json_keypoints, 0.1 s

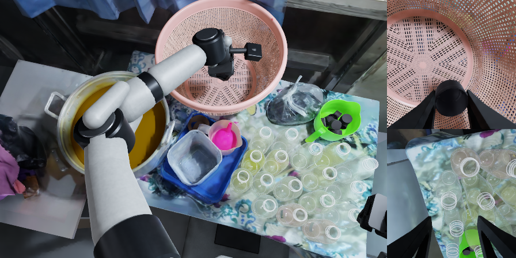R 179 -228 274, -7 4 -100, 24 97 2, 48. L 529 153 189, 1 -16 -99, -98 -19 2, 33. Camera 122 84 919, 28 16 -95, 21 -97 -10
{"right": {"points": [187.3, -231.8, 393.5, 171.1, -260.8, 273.2, 187.7, -194.4, 274.4]}, "left": {"points": [527.6, 171.4, 307.4, 502.7, 147.5, 189.4, 554.9, 157.8, 188.3]}}

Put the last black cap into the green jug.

{"right": {"points": [187.3, -231.8, 393.3, 170.8, -261.0, 273.0, 187.7, -193.7, 274.4]}, "left": {"points": [523.1, 146.0, 369.5, 502.9, 129.6, 249.9, 550.9, 132.1, 251.1]}}
